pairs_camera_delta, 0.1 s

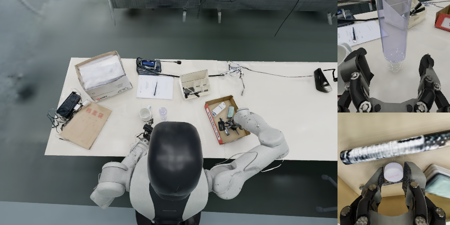R 469 101 1291, -4 32 95, -12 -94 31, 32. L -73 75 1205, 53 -79 32, 85 50 -17, 84. Camera 1277, 0 -31 -95

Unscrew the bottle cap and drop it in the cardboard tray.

R: position x=+1 y=+1 z=+1 rotation rx=+0.0 ry=+0.5 rz=-0.1 grip=+12 | L: rotation rx=+0.1 ry=+0.0 rz=+0.0 grip=+1
